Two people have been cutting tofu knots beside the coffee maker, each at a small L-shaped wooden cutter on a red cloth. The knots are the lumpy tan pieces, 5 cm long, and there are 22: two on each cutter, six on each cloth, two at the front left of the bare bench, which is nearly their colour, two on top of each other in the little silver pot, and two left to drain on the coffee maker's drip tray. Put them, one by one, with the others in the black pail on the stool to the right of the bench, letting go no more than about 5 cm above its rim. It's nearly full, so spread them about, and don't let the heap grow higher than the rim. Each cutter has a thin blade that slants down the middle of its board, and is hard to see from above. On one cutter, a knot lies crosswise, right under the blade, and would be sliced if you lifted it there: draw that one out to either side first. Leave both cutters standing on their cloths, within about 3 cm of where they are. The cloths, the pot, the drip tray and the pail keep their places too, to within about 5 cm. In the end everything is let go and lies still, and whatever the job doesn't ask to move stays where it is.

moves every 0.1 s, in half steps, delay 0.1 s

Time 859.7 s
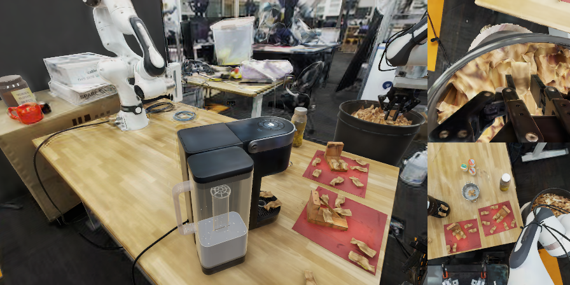C530 R683596456500600501409499541034e661478349

R505520515498498500514
R504524511498498500505
R506524509
R504520507
R503512504
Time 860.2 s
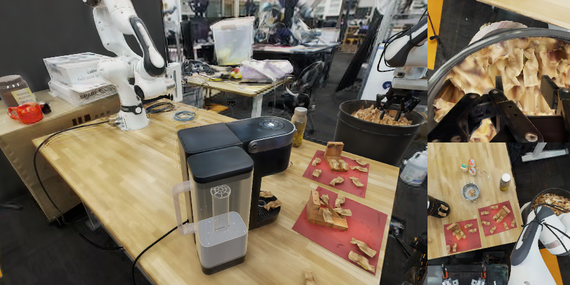C530 R683598457500600501408499540049e661480351

hold
R498494500
R498492498
R497492496
R499496494
